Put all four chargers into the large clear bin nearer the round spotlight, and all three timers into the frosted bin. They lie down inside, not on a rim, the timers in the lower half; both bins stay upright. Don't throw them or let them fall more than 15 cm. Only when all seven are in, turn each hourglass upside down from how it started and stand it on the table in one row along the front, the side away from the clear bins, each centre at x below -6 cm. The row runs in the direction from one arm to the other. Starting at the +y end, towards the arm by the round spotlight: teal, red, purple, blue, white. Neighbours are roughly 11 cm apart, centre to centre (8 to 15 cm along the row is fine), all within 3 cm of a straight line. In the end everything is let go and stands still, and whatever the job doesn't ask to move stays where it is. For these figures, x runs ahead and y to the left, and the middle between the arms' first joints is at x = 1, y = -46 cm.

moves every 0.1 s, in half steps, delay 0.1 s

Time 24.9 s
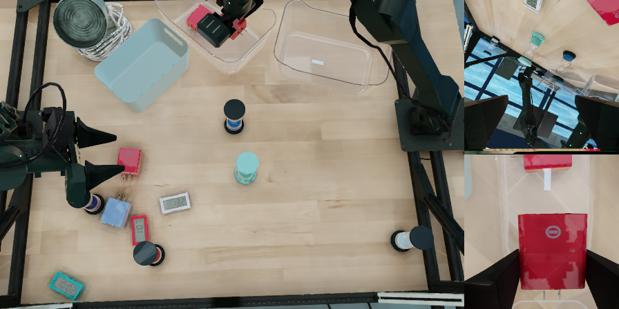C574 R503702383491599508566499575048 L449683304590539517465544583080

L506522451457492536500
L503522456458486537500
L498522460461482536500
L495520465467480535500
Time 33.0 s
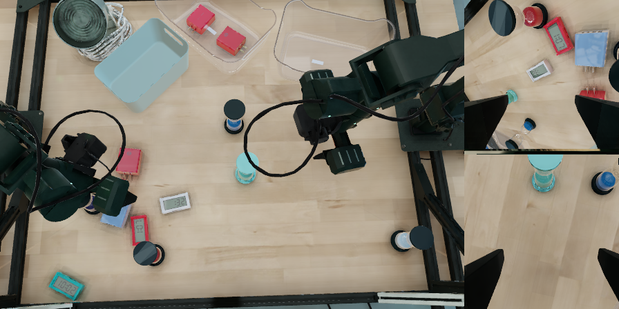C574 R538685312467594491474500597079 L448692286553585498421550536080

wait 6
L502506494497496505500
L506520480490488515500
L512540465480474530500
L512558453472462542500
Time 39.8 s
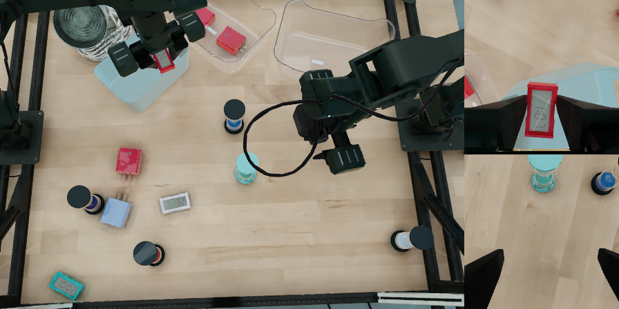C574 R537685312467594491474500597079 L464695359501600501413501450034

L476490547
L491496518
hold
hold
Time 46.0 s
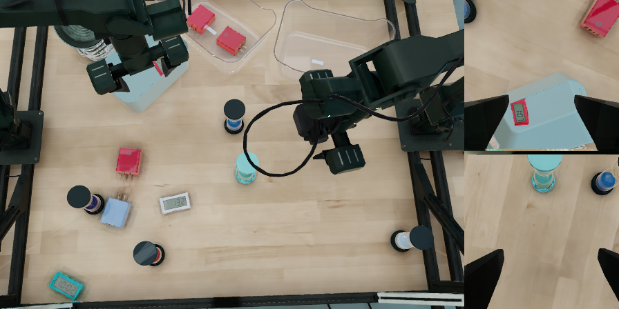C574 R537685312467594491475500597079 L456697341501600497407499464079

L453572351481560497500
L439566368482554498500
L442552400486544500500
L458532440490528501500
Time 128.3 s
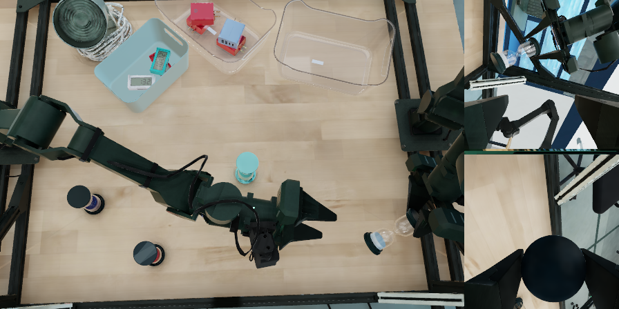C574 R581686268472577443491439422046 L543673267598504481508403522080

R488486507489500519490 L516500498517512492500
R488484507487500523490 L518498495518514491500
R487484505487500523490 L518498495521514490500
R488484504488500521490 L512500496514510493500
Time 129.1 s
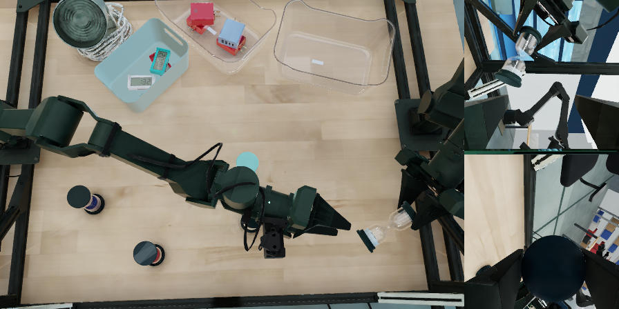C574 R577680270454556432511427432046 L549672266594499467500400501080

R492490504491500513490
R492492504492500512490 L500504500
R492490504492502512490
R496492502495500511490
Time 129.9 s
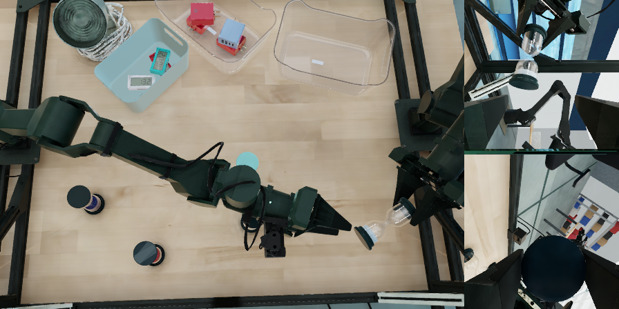C574 R575677271446543427522424439046 L549672266594499466499400500080

R496494502497500508490
R496496502498500506490
R499494502497500505490
R499494502496500507490
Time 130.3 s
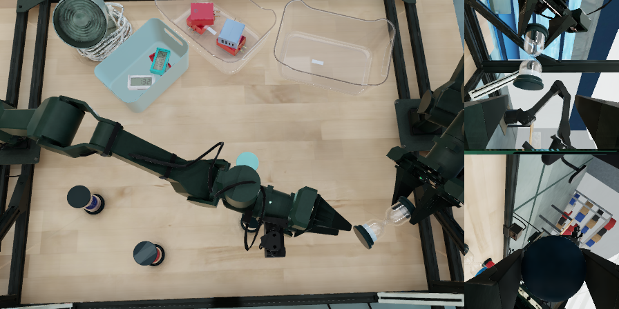C574 R574676271445539426526424441046 L549672266594499466499400500080

R497496501496500507490
R496496502496500507490
R496496502497500505490
R497496501498500506490
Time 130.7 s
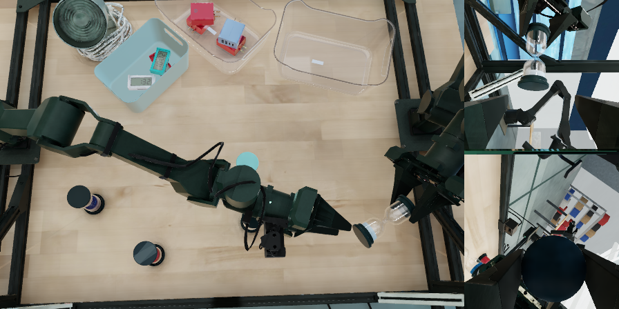C574 R574675272443534425529423443046 L549672266594499466499400500080

R497494501498500506490
R499494502497500505490
hold
hold
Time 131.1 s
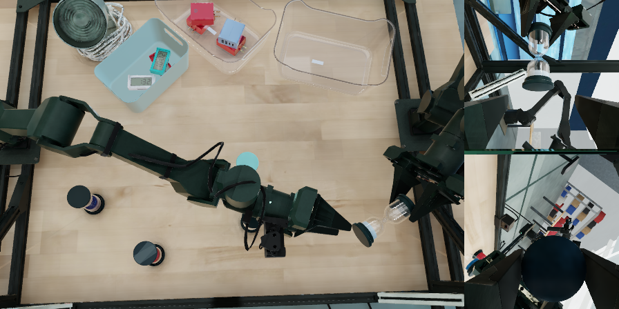C574 R573674272442531425532424444046 L549672266594499466499400500080

hold
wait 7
L512500496
L523500494
L528496490
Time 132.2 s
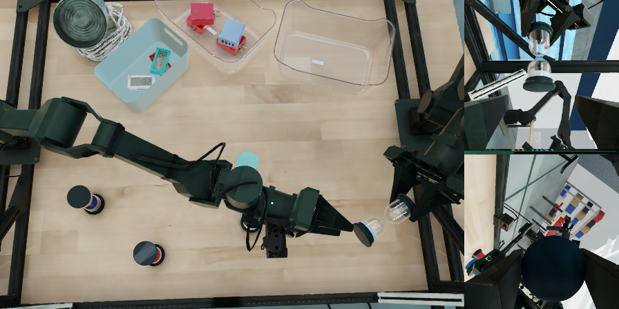C574 R573674272442531425532423444046 L550672265594499466499400500080

L528496490
L529498493
L530498491501500498500
L528498487
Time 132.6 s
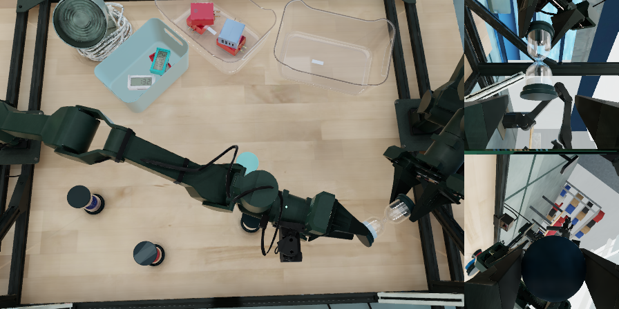C574 R573674272442531425532423444046 L556672264594499466499400500080

L517496492
L507496497
L506496499
L504500498501500498460
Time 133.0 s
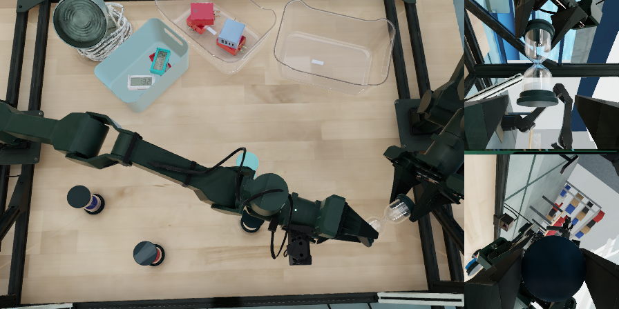C574 R573674272442531425532423444045 L559672263594499466499400499080

L499498497498500499460
L500500500500500500460
L501498498500500500460
L501496498500500500460
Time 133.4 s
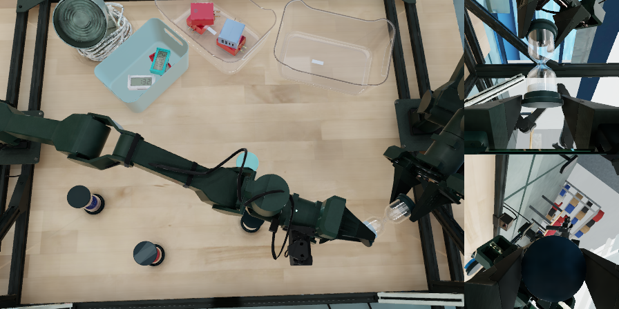C574 R573674272442530425532423444046 L560673263594499466499400499046

L500496500501500498460
L498498499500500500460
R500500500500500500521
R500502500500500500521
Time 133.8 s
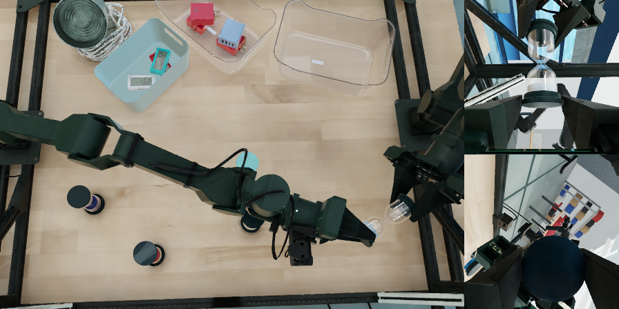C574 R573674272442530425532423444045 L560673262594499466499400499046

R501502498500498500519
hold
hold
hold
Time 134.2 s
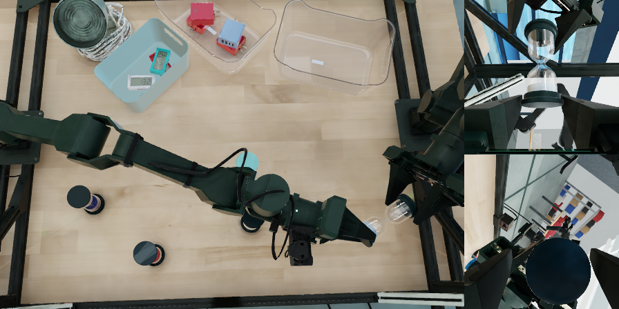C574 R573674272442531425532423444065 L560672262594499466499400499046

hold
R506498509500500500514
R513496516500500500514
R515494520500500500509 L494510506488498511490
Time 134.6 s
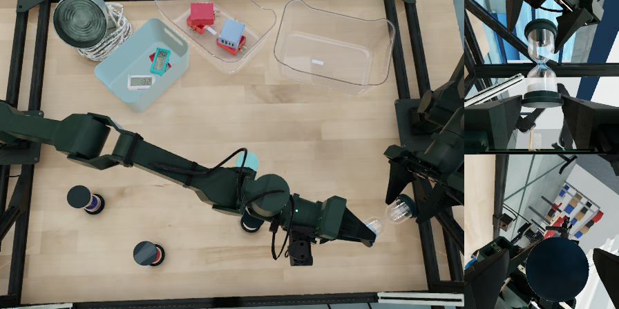C574 R574674273442530424532423445074 L560672262594499466499400499046

R513492521 L489520509478494522490
R513490521 L485526512472492527490
R514490522 L485526512471490529490
R513492516 L485524512471490529490
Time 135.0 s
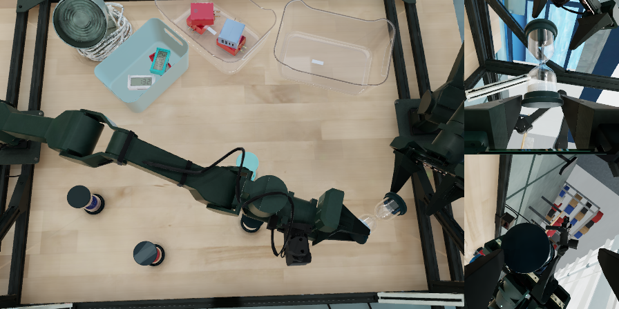C574 R577672277442530424533423444079 L557675264595507470512402514046

R508492513 L483524510471490529490
R506494506 L483526510472492527490
L483526510472492527490
L483526510471492529490
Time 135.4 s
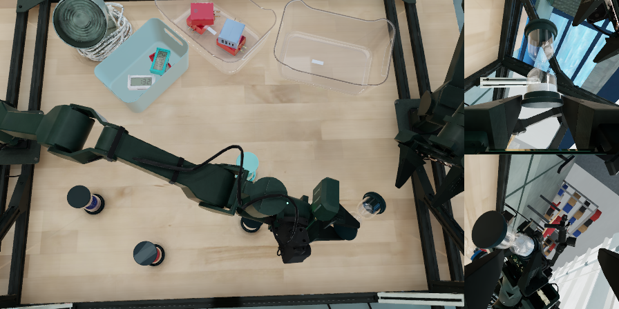C574 R578671279442529424533423445079 L554680266594520474529410534046

L485526512471490529490
L484524509472490527490
L484526513471490529490
L483526510471492529490
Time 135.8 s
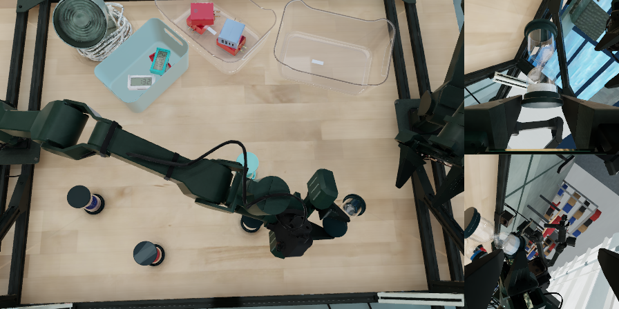C574 R578671279442529424533423445079 L551685269591533476541426553046

L485528512471492529490
L484526509472492527490
L484524509472492527490
L484522509472490527490
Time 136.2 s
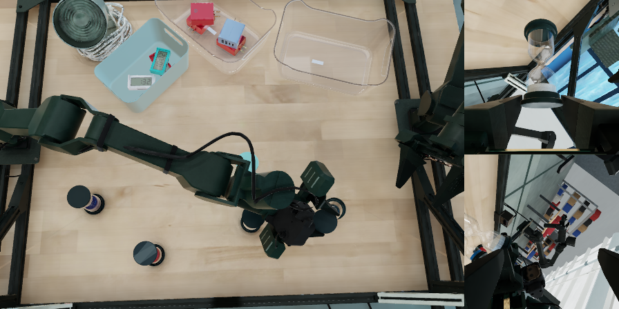C574 R578671279442529424533423446079 L547690271585545474549447569046

L484522506471490529490
L484524509471490529490
L484524509471492526490
L486530507472492527490
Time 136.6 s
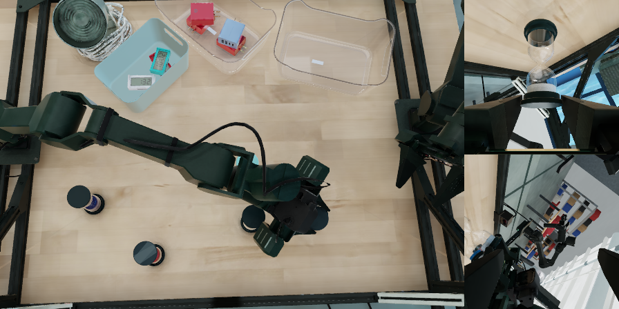C574 R578670279442529424533423446079 L544693273579554471551468580046

L487530508471492529490
L489526505476492525490
L491530503479494520490
L495524504489496509490
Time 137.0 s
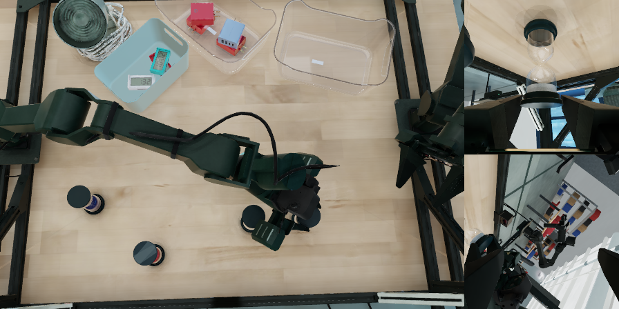C574 R578670279442529424533423446079 L541699274570562464550494587046

L498520499
L502512501
L501506498
L499504502501500503518
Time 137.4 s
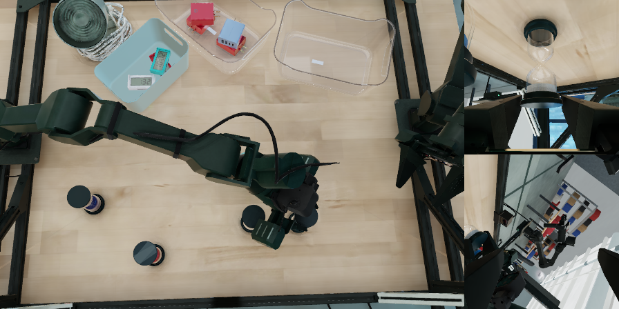C574 R578670279442529424533423446079 L541702275568563463548500588046

L500502500500500500518
L500504500500500500516
L498506499
hold
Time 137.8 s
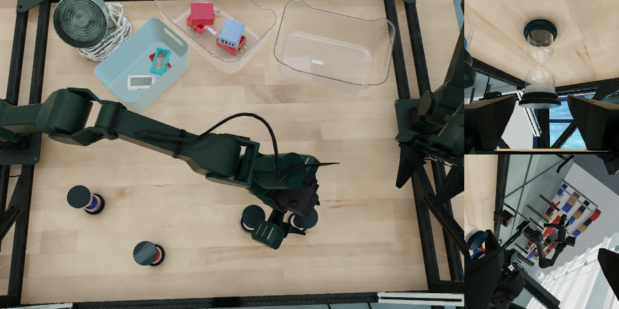C574 R578670279442529424533423446079 L541702275568563463548500588062

hold
hold
L495494504500500500518
L491486503500500500518
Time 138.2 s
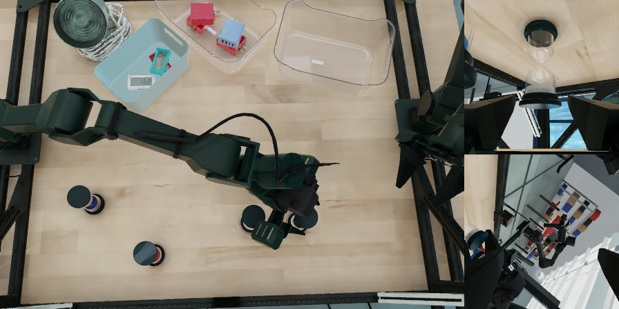C574 R578670279442529424533423446079 L541702275568563463548500588066

L489482505500500500511
L490484508
L489486505
L491490503
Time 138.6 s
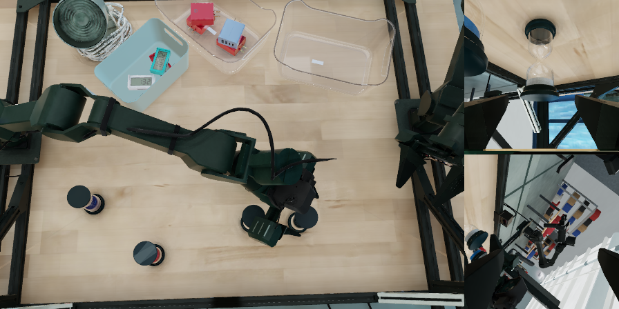C574 R578670279442529424533423446079 L539699276568563463548500588080

L493490503
L492492504
L493490503
L495490504
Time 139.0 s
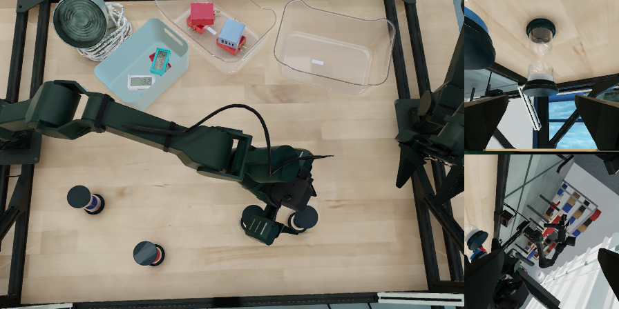C574 R578670279442529424533423446079 L537697276568563463548500588080

L494494501
L496494502
L494494501
L494496501
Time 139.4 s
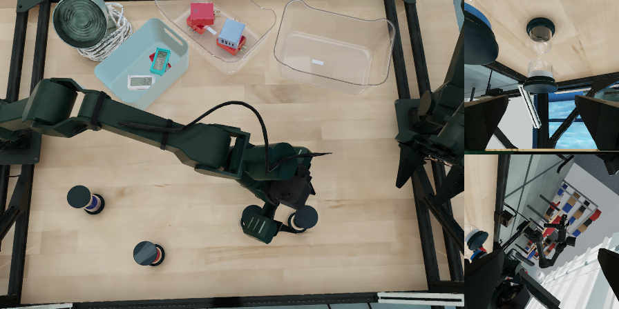C574 R578671279442529424533423446079 L537696277568563463548500588080

L496494502
L498494503
L496498502
L497498501
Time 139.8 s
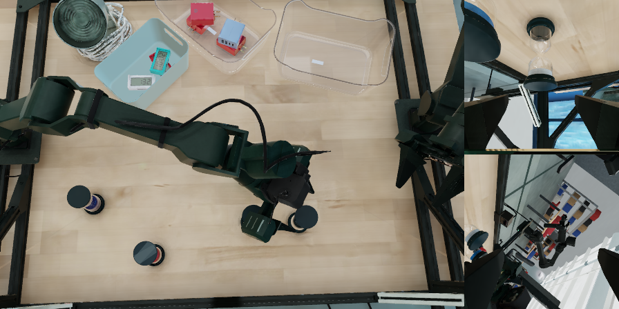C574 R578671279442529424533423446079 L536695277568563463548500588080

L497496501
L496494502
L497496501
L497496501
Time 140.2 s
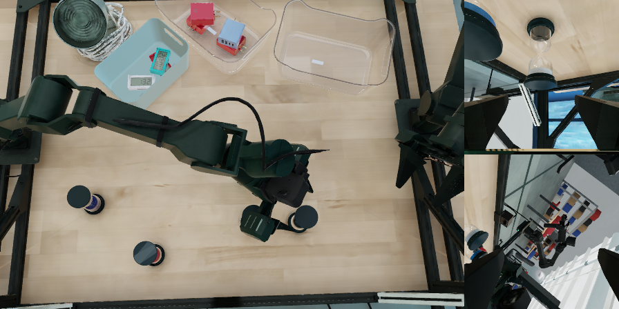C574 R578671279442529424533423446079 L535694278568563463548500588080

L498492499
L496496502
L496496499
hold
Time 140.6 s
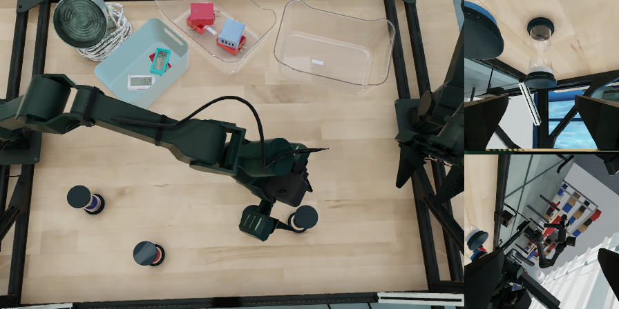C574 R578671279442529424533423446079 L535694278568563463548500588080

hold
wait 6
L487500491503506502500
L447502472512518508500
L391500444520536513500
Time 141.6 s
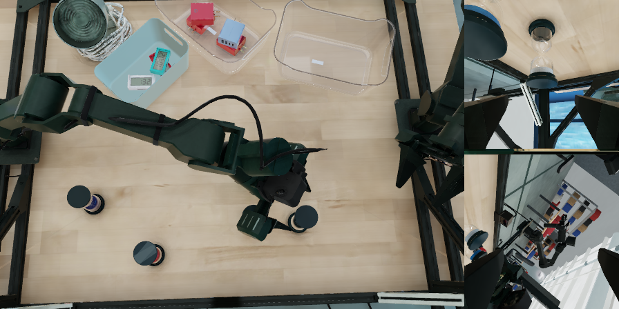C574 R578670279442529424533423446079 L532693277566565462550499587080

L340500426525550517500
L301504431527560521500
L279506445527566521500
L277508463524566521500
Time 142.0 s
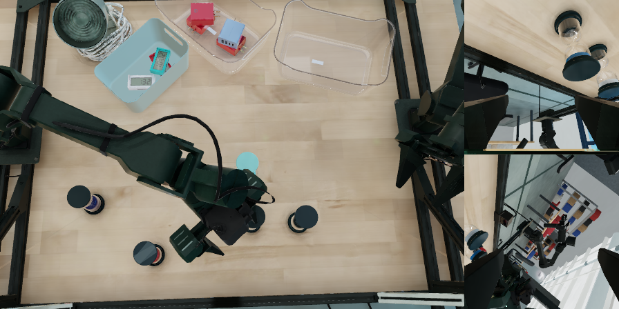C574 R578670279442529424533423446079 L499693263542578454578495562080

L298508485519560518500
L340508498515548513500
L400506505509530508500
L459502504503512502500
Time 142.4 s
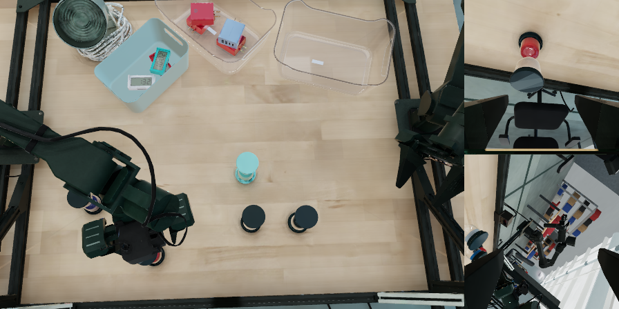C574 R578670279442529424533423446079 L463694260515587453596499528080

L492500502
hold
hold
hold
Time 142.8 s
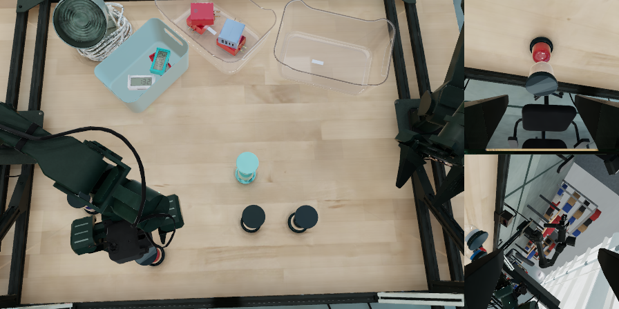C574 R578670279442529424533423446079 L460694260513588453597499525080

hold
L503510495
L506522492
L502528489
L502530489
L503528488
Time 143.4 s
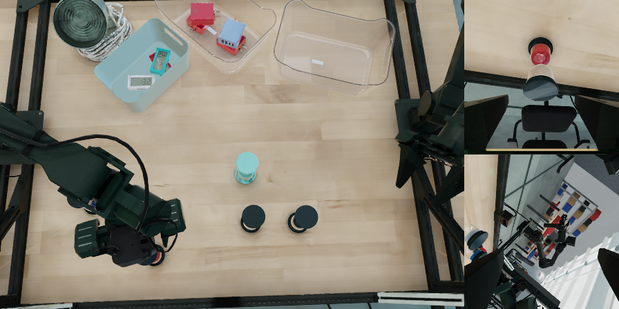C574 R578670279442529424533423446079 L460697259513588453597499525080

L502528489
L502528489
L500520493
L502510497
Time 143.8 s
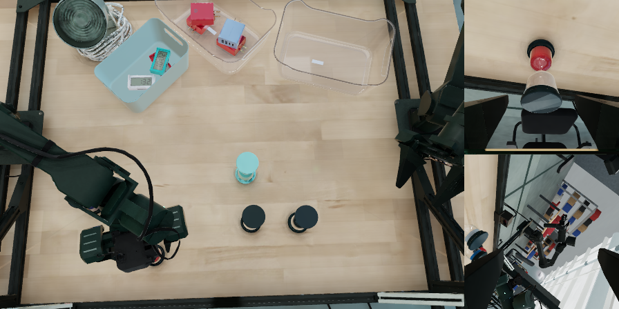C574 R578670279442529424533423446079 L461702257513588453597499525080

L501506498
L500504500502500501460
L498502499499500502460
L501500498500500500460
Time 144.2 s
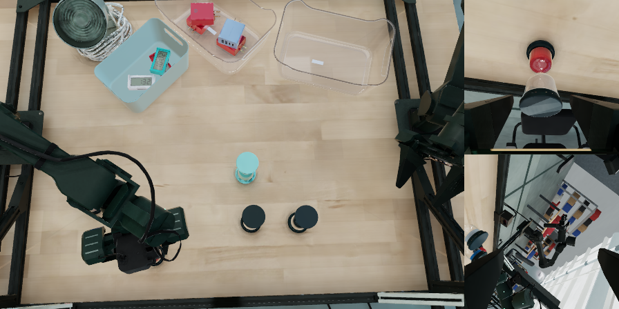C574 R578670279442529424533423446079 L461704256513588454597499525058

L500502500500500500460
L500500500500500500460
L500500500500500500460
L500502500500500500460
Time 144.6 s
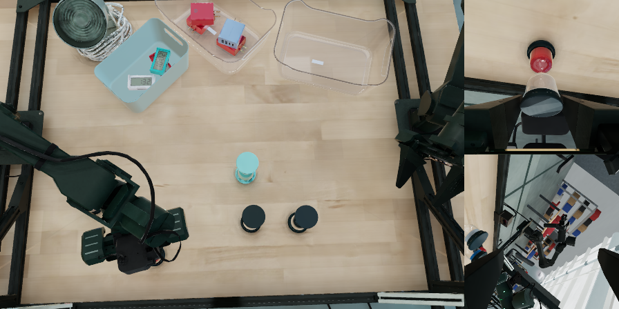C574 R578670279442529424533423446079 L461704256513588454597499525046

L500490500500502493490
L502476501500502486490
L503472502501502484490
L502474501501504477490
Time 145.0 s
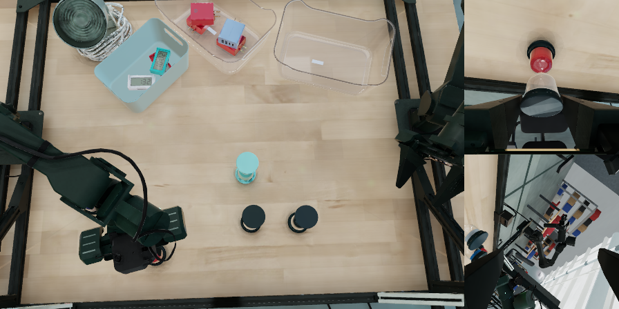C574 R578670279442529424533423446079 L461701256517587454597494524046

L503474502502506465490
L506474502502508458490
L505474503502508458490
L504474501501508460490
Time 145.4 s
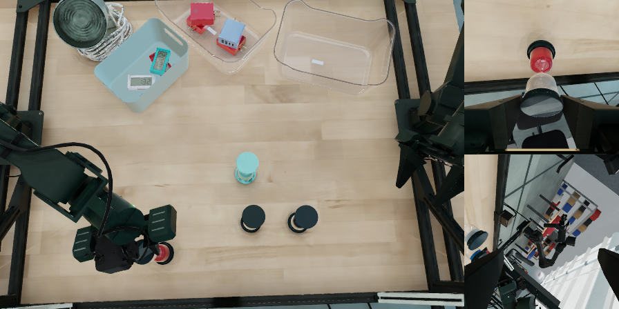C574 R578670279442529424533423446079 L462697257535582454594471520046

L503476502501508460490
L505474503502508458490
L505472503502508458490
L505472503502508458490
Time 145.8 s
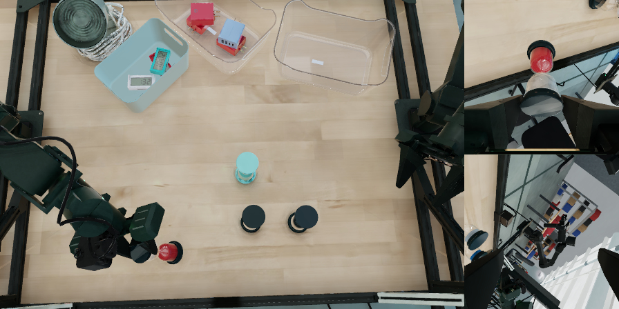C574 R578670279442529424533423446079 L462692257553569452583446514046

L505472503502508458490
L505472503502508458490
L505472503502508458490
L503472502502508458490
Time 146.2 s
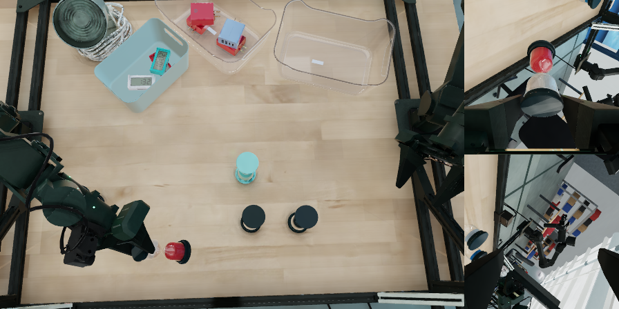C574 R578670279442529424533423446079 L463686258568553449565424508046

L502472504502506458490
L502472504501508460490
L502472504501508460490
L504472505502508458490
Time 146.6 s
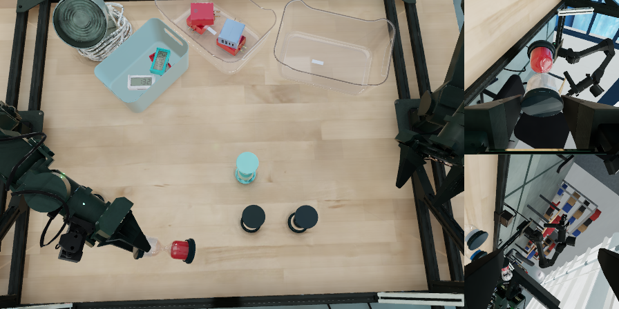C574 R578670279442529424533423446079 L464681258577533445541409504046

L501472503502508458490
L501474503503508459490
L502472504502508458490
L501476503501506467490
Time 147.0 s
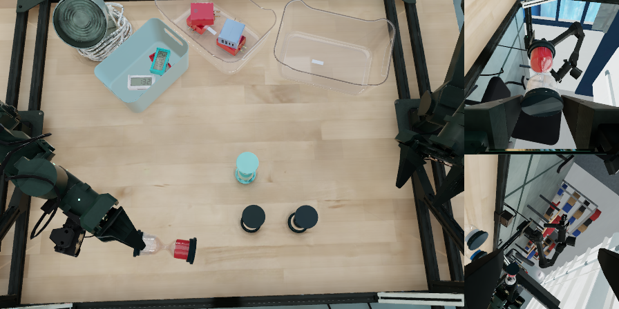C574 R578670279442529424533423446079 L464676259580514441518402501046

L499484502502504475490
L500492500501502488490
hold
hold
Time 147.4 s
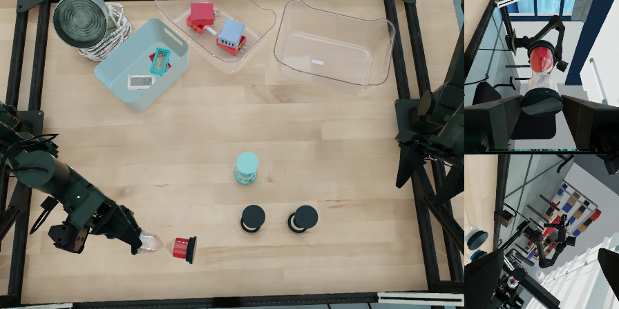C574 R578670279442529424533423446079 L464673259579500439499400500046

hold
hold
R498498499
R493492496499502497500
R487480491497504498500
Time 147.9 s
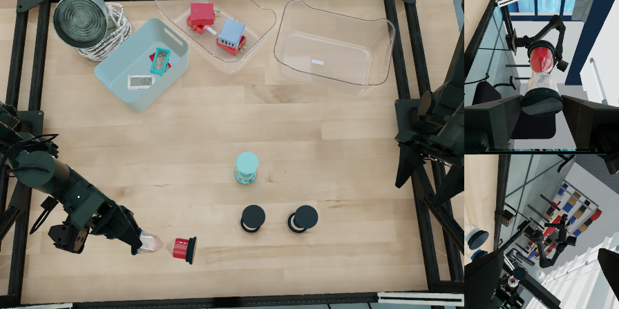C574 R578670279442529424532423445079 L464673259579500439500400500046

R480472484495506497500
R470466477496508495500
R461458472494510494500
R453456466492512494500
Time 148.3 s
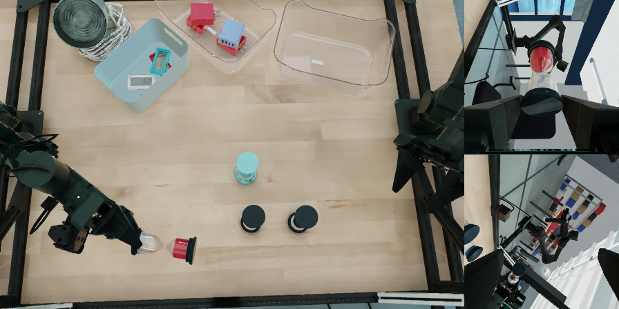C574 R573665276439529426528421446079 L464673259579500439500400500046

R441458463490512493500
R428458456488514492500
R416466453489514491500
R403470454488514492500
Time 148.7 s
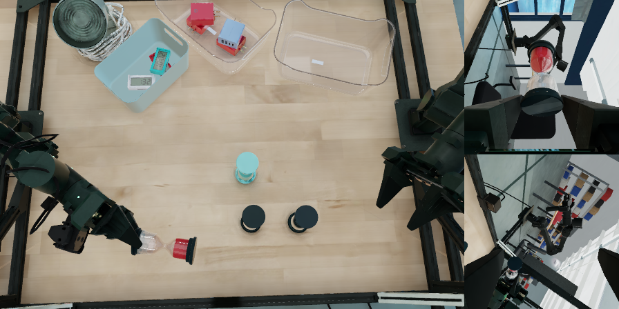C574 R563658269435528430520417448079 L464673259579500439500400500046

R394478457489514495500
R384488461489514495500
R375498467488516492500
R371510473488514492500
